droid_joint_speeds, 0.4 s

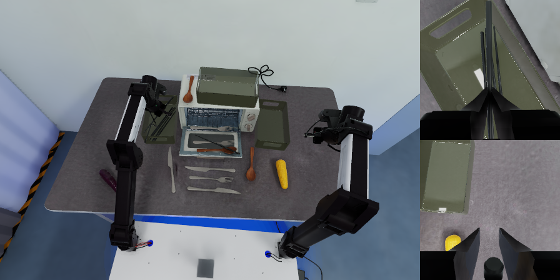R joints -20 96 93 -59 -10 -18, 390 -421 208, 49 0 -87, -2 -100 0, 24. L joints -4 146 150 -73 4 25, 561 256 105, 34 -10 -93, -47 -88 -8, 5. Camera -90 8 939, 52 0 -85, 4 -100 2

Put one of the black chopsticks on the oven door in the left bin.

[0.00, 0.00, 0.00, 0.00, 0.00, 0.00, 0.73, 0.02, 0.14, -0.13, 0.14, 0.00, -0.03, 1.00]
